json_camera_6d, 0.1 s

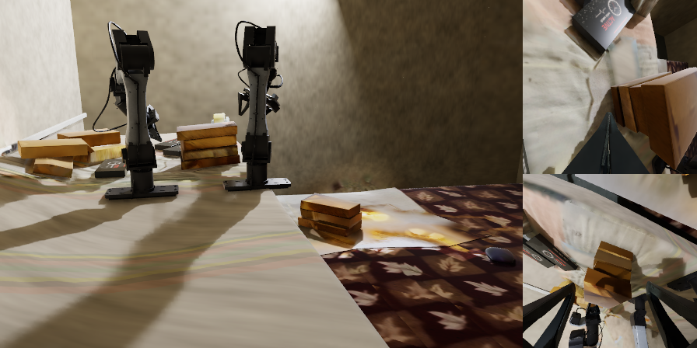R -47 -211 1469, -40 89 24, 52 43 -74, 98. L -361 -126 1420, 44 59 67, 86 -50 -13, 0. Camera 559, 0 -97 -25
{"right": {"position": [-0.047, -0.211, 1.469], "rotation": [0.756, 0.168, 0.633, 0.520, 0.434, -0.736], "gripper": 0.098}, "left": {"position": [-0.361, -0.126, 1.420], "rotation": [-0.260, -0.631, 0.731, 0.857, -0.499, -0.125], "gripper": 0.000}}

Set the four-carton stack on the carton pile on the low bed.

{"right": {"position": [-0.052, -0.187, 1.477], "rotation": [0.813, 0.341, 0.472, 0.345, 0.372, -0.862], "gripper": 0.098}, "left": {"position": [-0.341, -0.102, 1.422], "rotation": [-0.281, -0.613, 0.738, 0.799, -0.575, -0.173], "gripper": 0.000}}
